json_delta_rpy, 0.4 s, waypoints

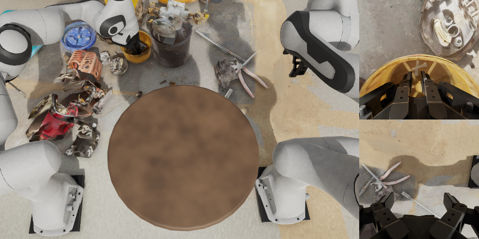R 333 -416 329, 1 0 -100, -100 -2 -1, 85. L 637 144 24, -3 -6 -100, 45 89 -7, 16. Camera -206 -15 1093, 41 -3 -91, -5 -100 1

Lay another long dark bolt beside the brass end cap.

{"left": {"position": {"x": 1.3, "y": -0.1, "z": -0.5}, "grip": 0.00}}
